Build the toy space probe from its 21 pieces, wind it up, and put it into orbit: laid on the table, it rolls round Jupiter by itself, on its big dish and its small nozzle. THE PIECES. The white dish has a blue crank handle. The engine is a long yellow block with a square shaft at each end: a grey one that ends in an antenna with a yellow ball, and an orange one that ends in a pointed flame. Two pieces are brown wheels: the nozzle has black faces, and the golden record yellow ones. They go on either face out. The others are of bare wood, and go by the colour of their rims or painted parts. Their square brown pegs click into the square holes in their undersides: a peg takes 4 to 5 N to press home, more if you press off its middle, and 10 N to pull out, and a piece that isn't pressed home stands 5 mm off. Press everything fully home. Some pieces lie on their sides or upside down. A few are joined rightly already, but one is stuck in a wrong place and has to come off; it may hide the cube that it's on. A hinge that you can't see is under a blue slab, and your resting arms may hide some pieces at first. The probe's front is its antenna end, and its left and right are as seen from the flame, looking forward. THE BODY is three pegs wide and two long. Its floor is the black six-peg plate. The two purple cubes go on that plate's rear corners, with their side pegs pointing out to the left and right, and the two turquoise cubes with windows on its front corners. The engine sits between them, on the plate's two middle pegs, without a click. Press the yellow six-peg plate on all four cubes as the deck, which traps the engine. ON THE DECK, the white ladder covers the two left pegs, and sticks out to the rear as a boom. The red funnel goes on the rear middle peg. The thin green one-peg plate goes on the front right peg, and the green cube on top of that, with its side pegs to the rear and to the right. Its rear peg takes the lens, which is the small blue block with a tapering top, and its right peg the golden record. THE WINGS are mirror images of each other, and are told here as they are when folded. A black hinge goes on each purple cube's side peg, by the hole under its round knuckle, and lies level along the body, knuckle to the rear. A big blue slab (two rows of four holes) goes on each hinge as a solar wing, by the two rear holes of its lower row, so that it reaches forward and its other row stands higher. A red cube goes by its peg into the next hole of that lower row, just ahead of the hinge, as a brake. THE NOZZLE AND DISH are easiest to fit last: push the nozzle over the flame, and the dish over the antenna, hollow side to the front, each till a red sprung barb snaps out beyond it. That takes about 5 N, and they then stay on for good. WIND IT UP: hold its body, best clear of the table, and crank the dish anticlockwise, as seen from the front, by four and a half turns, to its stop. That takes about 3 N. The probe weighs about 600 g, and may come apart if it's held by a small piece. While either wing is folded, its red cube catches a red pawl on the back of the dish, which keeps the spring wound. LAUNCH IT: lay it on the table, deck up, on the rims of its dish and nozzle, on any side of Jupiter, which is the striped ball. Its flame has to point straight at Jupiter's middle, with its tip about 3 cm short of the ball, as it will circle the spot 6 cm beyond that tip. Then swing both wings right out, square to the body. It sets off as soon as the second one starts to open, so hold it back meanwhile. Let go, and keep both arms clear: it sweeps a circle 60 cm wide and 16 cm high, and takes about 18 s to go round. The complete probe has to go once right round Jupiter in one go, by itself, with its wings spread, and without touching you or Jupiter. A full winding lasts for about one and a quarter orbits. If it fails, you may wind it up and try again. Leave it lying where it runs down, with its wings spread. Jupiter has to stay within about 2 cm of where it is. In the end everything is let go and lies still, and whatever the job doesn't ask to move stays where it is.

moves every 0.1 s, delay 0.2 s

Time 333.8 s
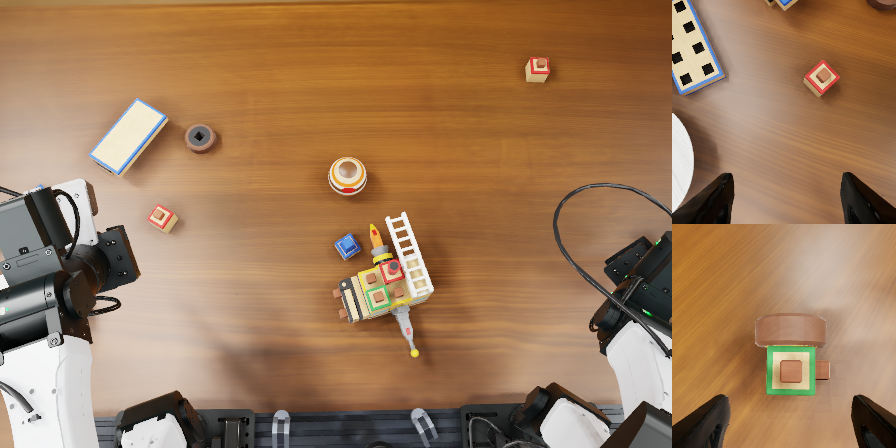C572 R621709303560568543558501419062 L423678298484587547595501531053

R499506495
R499503497
hold
hold
hold
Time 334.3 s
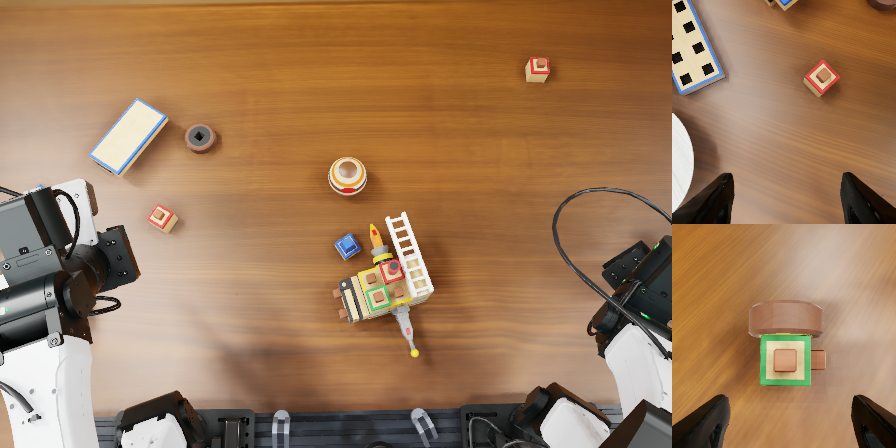C572 R621711302559569542558501419062 L423678298484587547595501531053

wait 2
R507504504
R513508509501500499500
R515513511
R515512512500499500500
R511505510
R511502510
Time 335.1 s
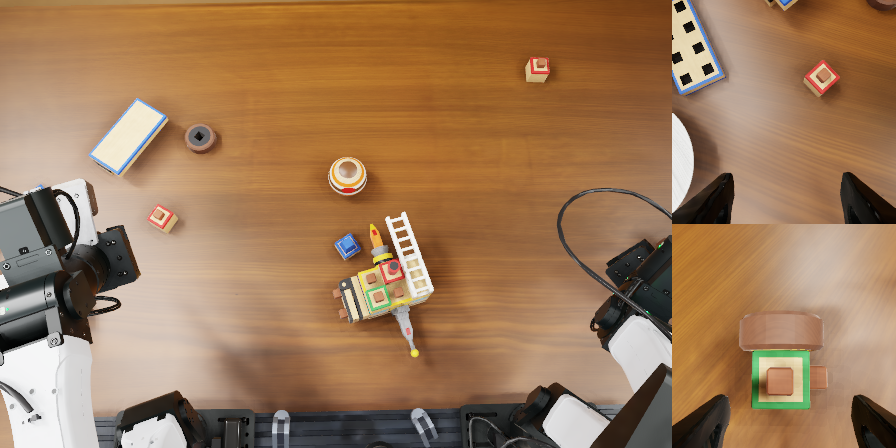C572 R625715304559568542557501418062 L423678298484587547595501531053

R512500512
R511500511
R510498512
R512495514503499498500
R511494513503499498500
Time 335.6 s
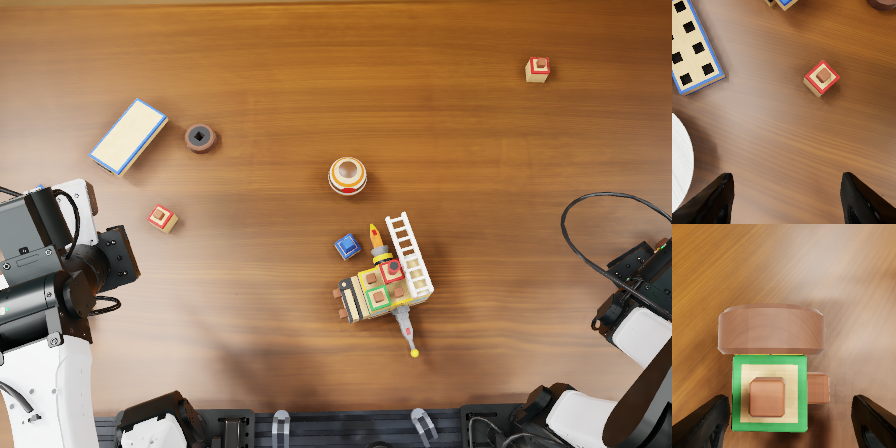C572 R627720304558570542558501418062 L423678298484587547595501531053

R508495509
R505495507501499499500
R503497505
R502498504500500500500
R502499503
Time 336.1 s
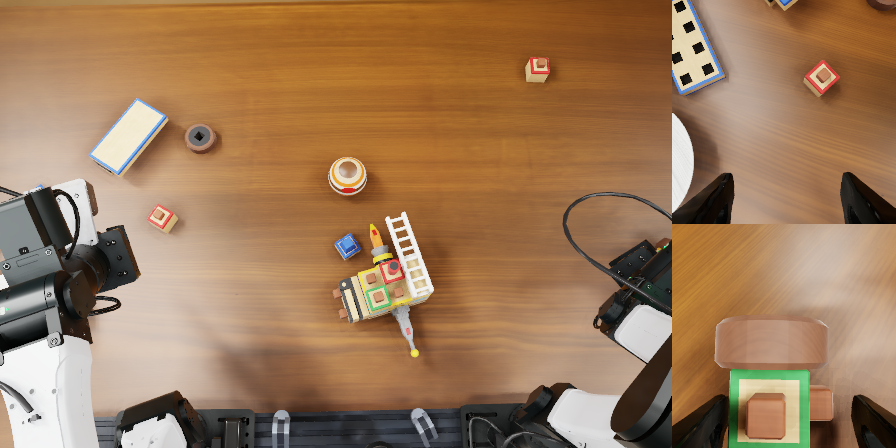C572 R628720305559569543558501419062 L423678298484587547595501531053

R502498504
R502499504
R502498504
R502498504
R502498504
R503497505
R502496504
R502496503
R501498502
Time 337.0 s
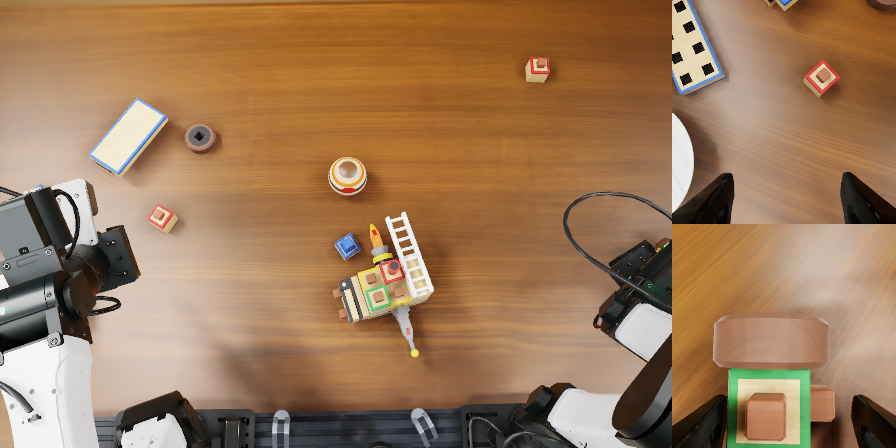C572 R628720306558569542558501419062 L423678298484587547595501531053

R501498501
hold
hold
R500499500500500500470
R500499500500500500470
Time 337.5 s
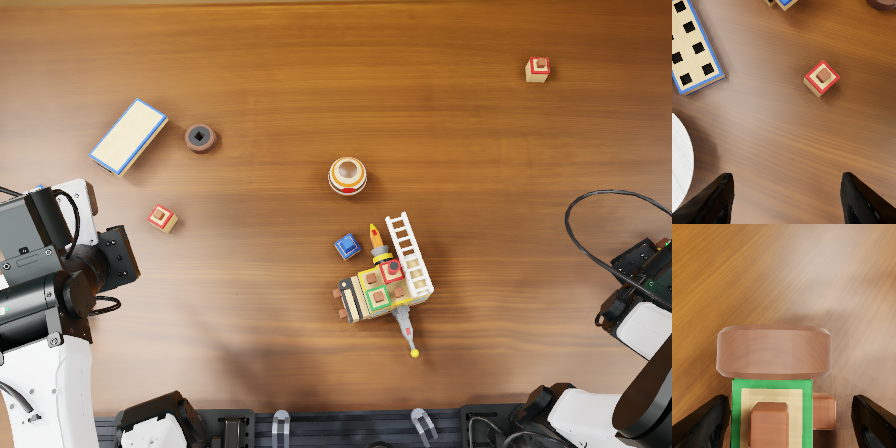C572 R628720306558569543558501419062 L423678298484587547595501531053

R500499501500500500486
R500499501501500500490
R500499500501500500490
R500499500501500500490
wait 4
R501485502 L512494506498507499505
R502471503502500499490 L525488513496514498505
R496467517504494497490 L532483517496518499507
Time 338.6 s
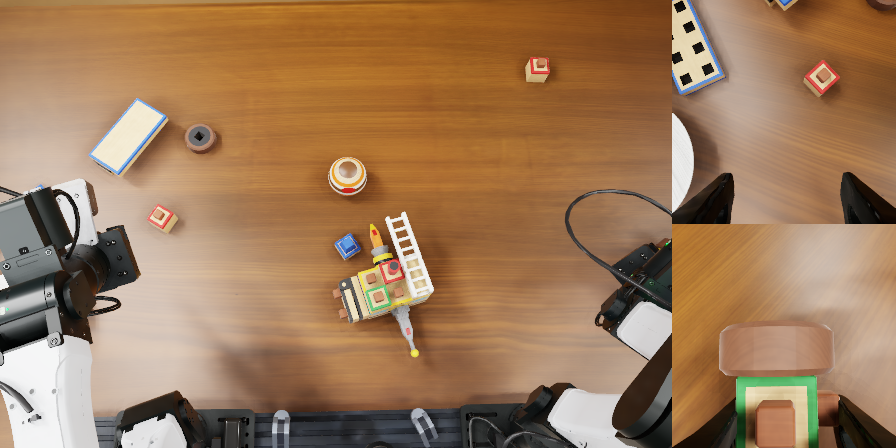C572 R628720306558570542558501419043 L424678298484587546595501530055

R490471532507488496490 L533478519498519499505
R484485531504485498490 L528481515499516499500
R479493533502482500490 L530482514499517499505
R477493538503480499490 L534483512498518499505
R481494535503482499490 L530484511498516498500
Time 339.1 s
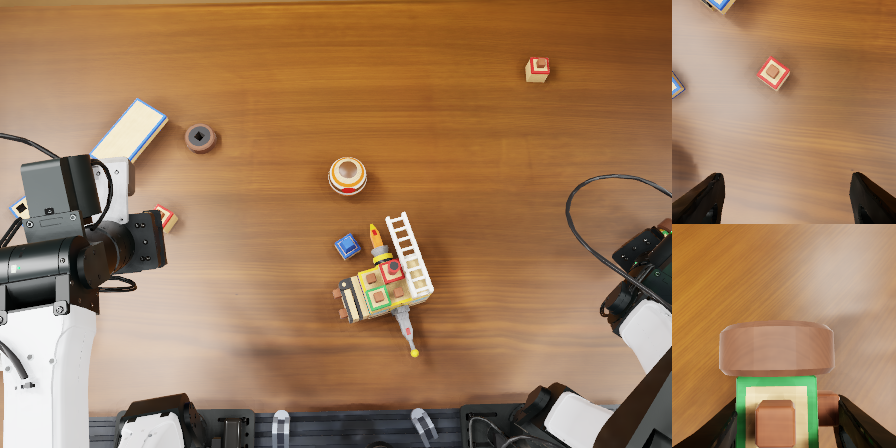C572 R624711313554567552567504426043 L436673303496591541600501508064

R477497533502481499490 L532484510498517498505
R474498533502480499490 L537483509497519498505
R478497529502483498490 L532485508499516498500
R475496529503482498490 L534485507499516498500
R472496530503480498490 L538485503497518499500
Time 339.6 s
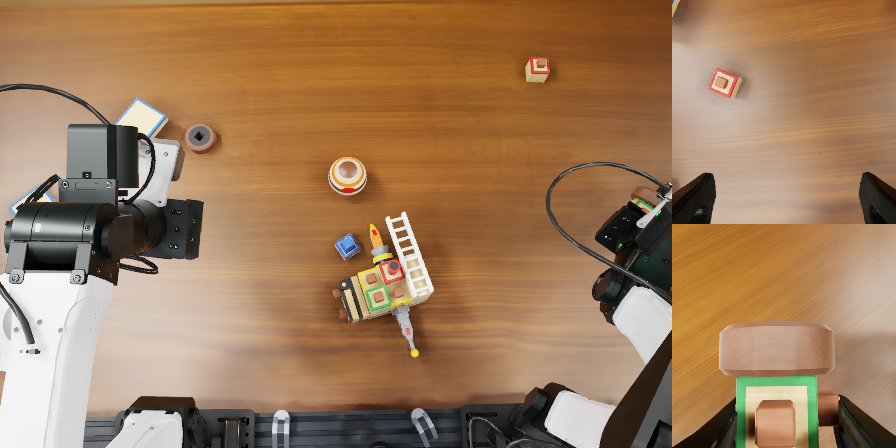C572 R615708326541562567582507443043 L449669307506593536599500485070

R475497525502482498490 L533487504498516499500
R473497525502481498490 L534488503498516498500
R469496527503480498490 L537487500497518499500
R472497524503483498490 L533488500498516498500
R470495524503482498490 L534490499498516498500
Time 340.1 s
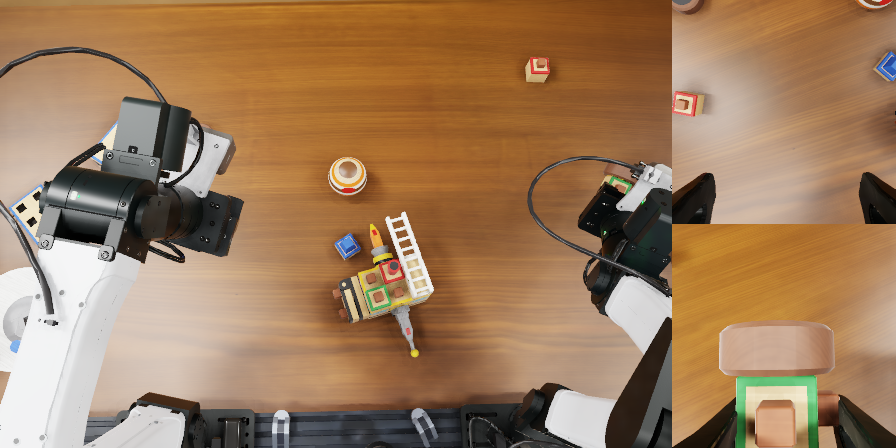C572 R606706336526558577592508462043 L462665307512595528593498464070

R466495524504480497490 L537491495497517499500
R469495522504482497490 L535491496497516499500
R465495521504481497490 L525502500498511498500
R463495521504480497490 L516511504500506498500
R466495519504482497490 L512513504500504498500
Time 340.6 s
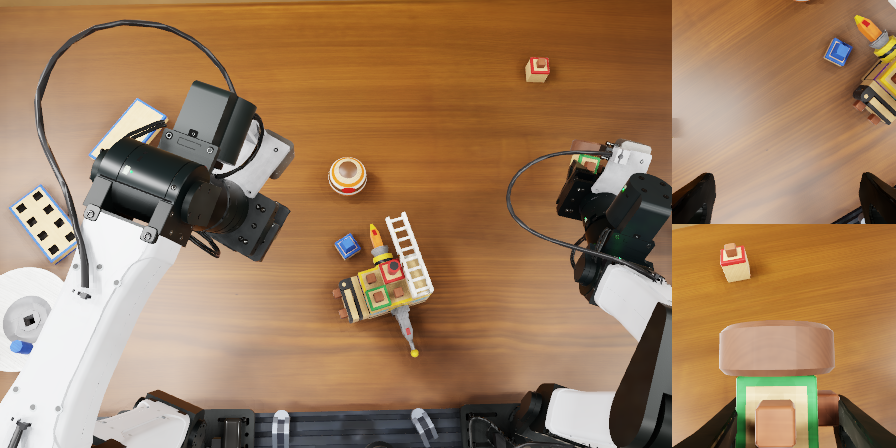C572 R594703343510552585598508483043 L474664305517596521585497447070

R464495518504481497490 L508514498497503500500
R461495517505479497490 L505509497497502500500
R465495515504481497490 L504506497497502500500
R462495513505481497490 L504507498497502500500
R458494513506480496490 L504507498497502500500
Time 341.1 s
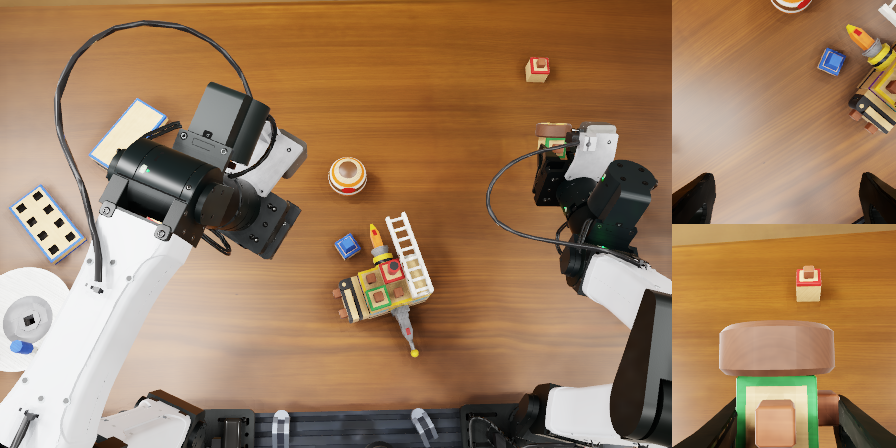C572 R580700350491546588600506507043 L476665307519595523584497445070

R463496511505482497490 L504506498497502500500
R461496509505481497490 L503505498
R459495508506480496490 L502503498
R462496507505482497490 L501502498
R461496505506481497490
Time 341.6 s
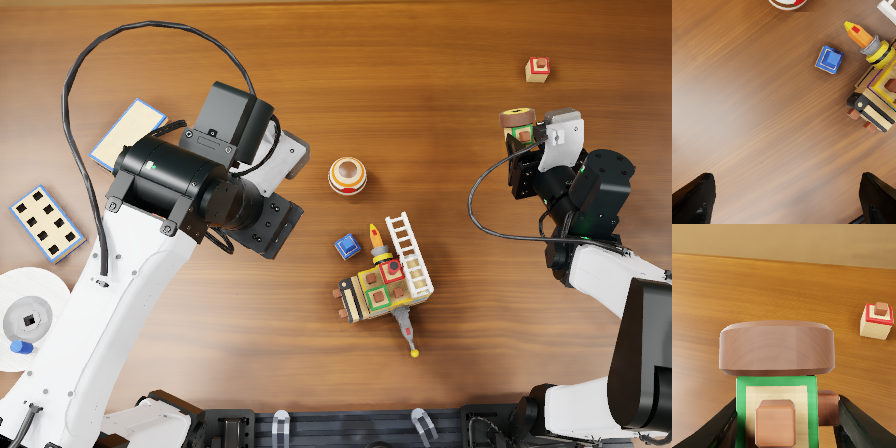C572 R566696354473539588596502529043 L477667307519596521583496445070

R458496504507480497490
R462497502506482497490
R460497500506481497490
R458496499507480497490
R463497499506483497490
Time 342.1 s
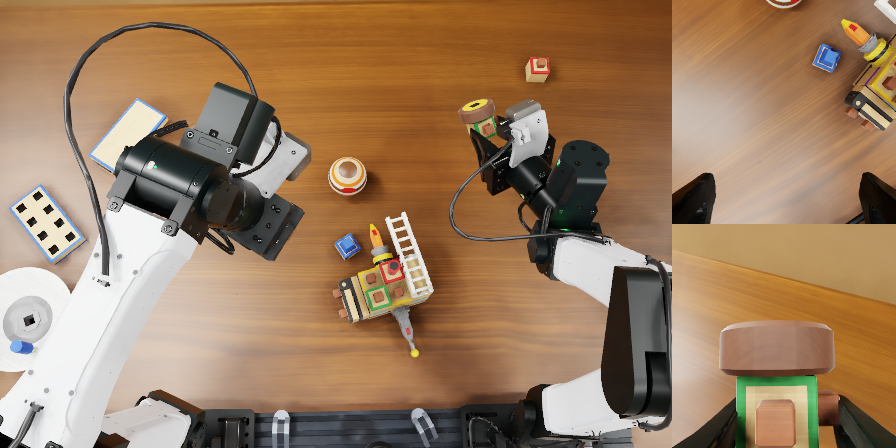C572 R552693355455532583587496548043 L477667307519596521583495444070

R461497496507482497490
R458497495508481497490
R463499495507483497490
R462499492507482497490
R460498490508480497490
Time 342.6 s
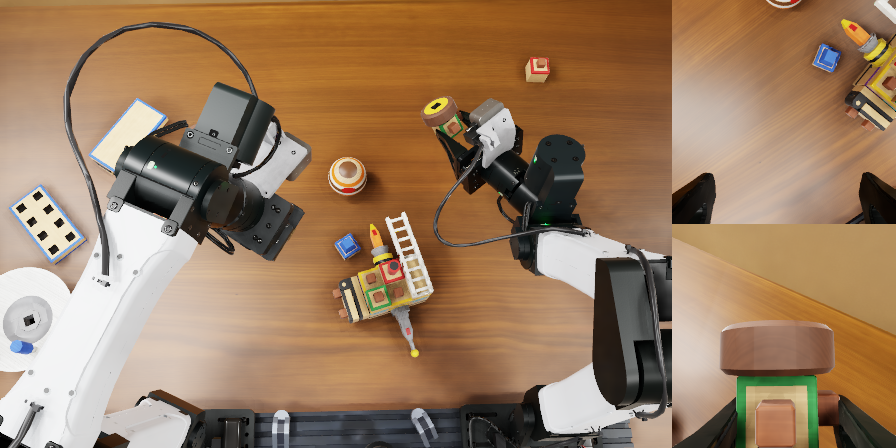C572 R536690353438525574574489566043 L477667307519596521583495444070

R465499492507483498490
R463499489508482498490
R461499486508481498490
R466500487507483498490
R465500485508482498490
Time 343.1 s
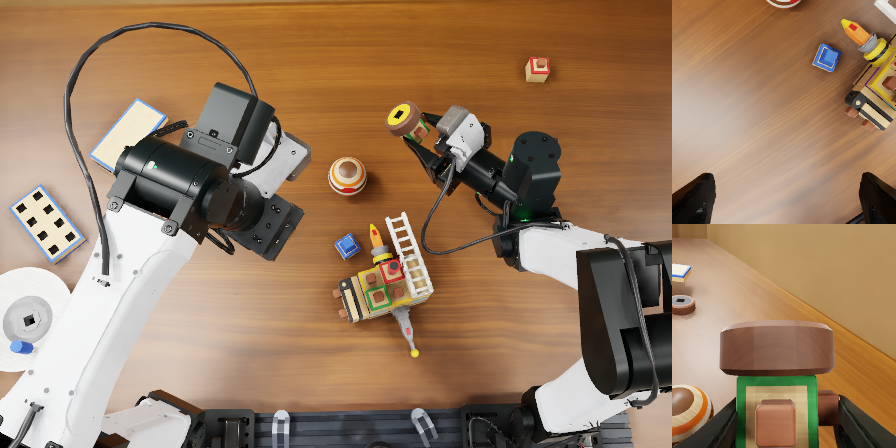C572 R523687350424518562559480578043 L477667307519596520583495444070

R463500483509481498490
R468501485508484498490
R468501481508483499490
R466501479510481499490
R471503482507484499490
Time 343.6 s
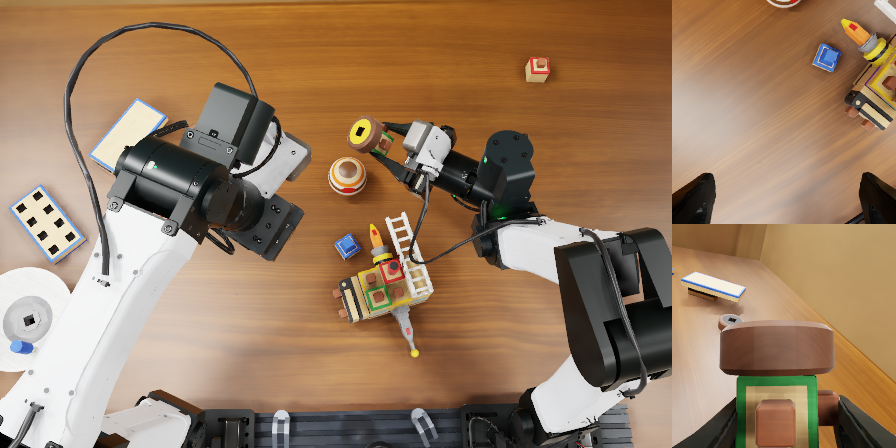C572 R510684344413513547542470586043 L477667307519596520583495444070

R470504478508483499490
R468503475510481499490
R473504479508484499490
R472504476509483500490
R471503473510482500490
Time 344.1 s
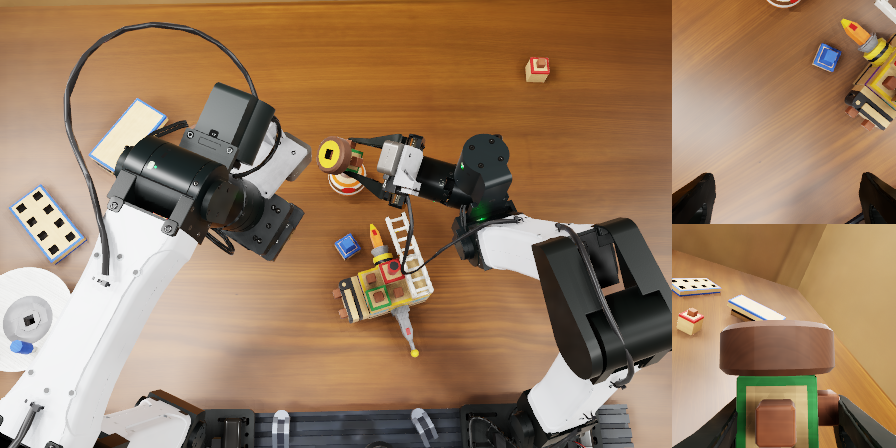C572 R498683335404508528523460589043 L477667307519596520583495444070

R476505478507484500490
R477506476508484500490
R480506477508485500490
R479506476508485500490
R485506482506489500490
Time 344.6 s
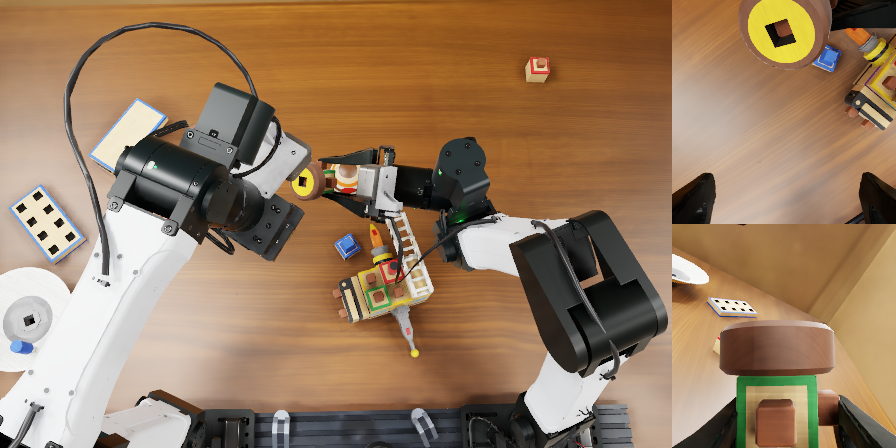C572 R489681326401504510507450586043 L477667307519596520583495444070

R488507485505491500490
R489508487504492500490
R489508487504492500490
R490508488503492500490
R491507490503493500490
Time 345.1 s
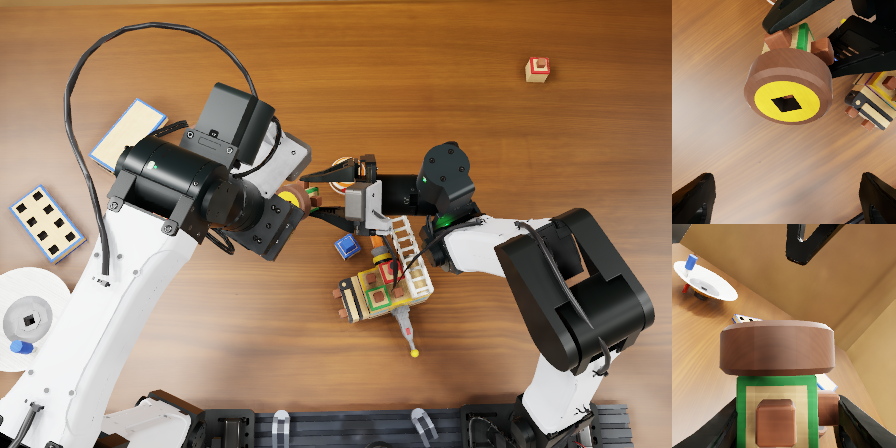C572 R485681319400502498497443582043 L477667307519596520583495444070

R491508490502494500490
R491508490502494500490
R492508491502494499490
R494508493501495499490
R495508496501497499490
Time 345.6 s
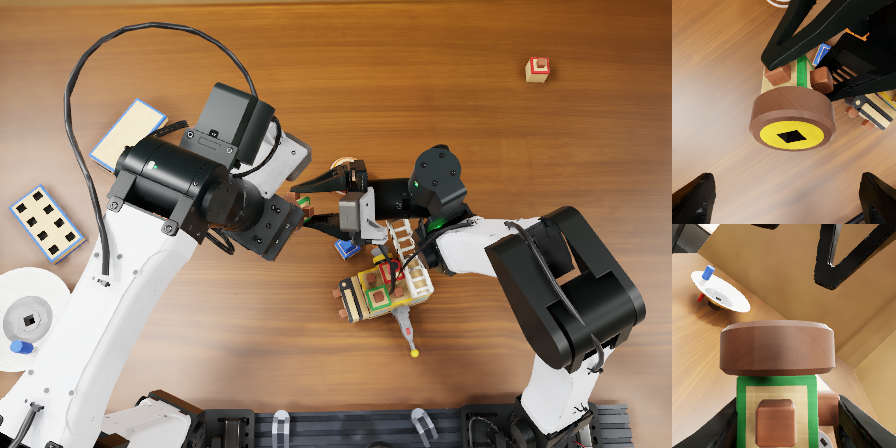C572 R482680316400501491492440580043 L477667307519596520583495444070

R496508497
R496509498
R497509499
R497509499
R498507499
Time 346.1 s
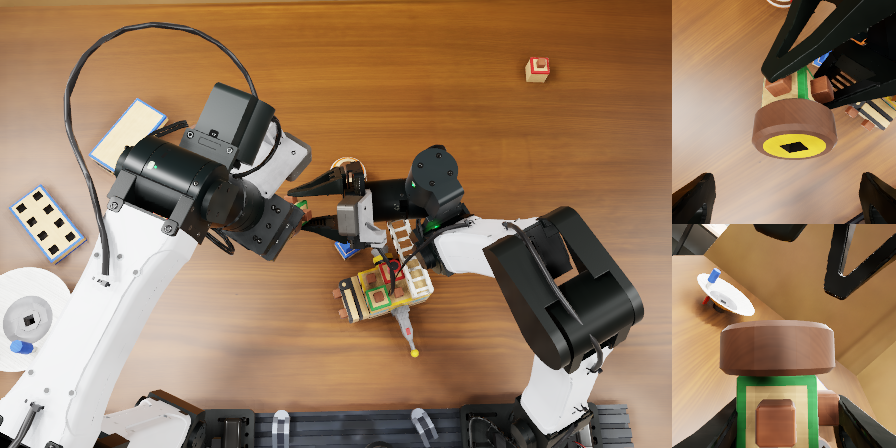C572 R482681315401501489491439578043 L477667307519596520583495444070

R498504499
R499502500
hold
hold
hold
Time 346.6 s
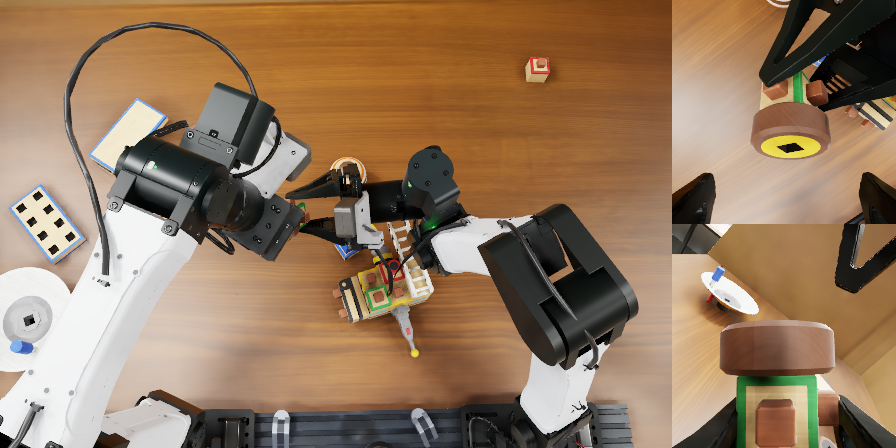C572 R481682315401501488490439579043 L477667307519596520583495444070

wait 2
L501507502502499500500
L501513504503499500500
L502516504504499500500
L502513503504498499500
L501505502504498499500
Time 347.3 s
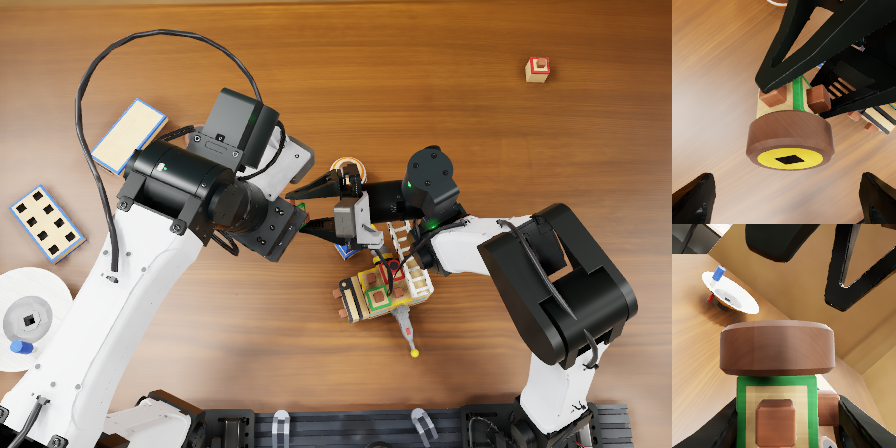C572 R481682315401502488490439579043 L478672307519596520582495443070

L501503502505497498500
L501502503505497498500
L500502501504498499500
L500501502503498499500
L500500503503498500500
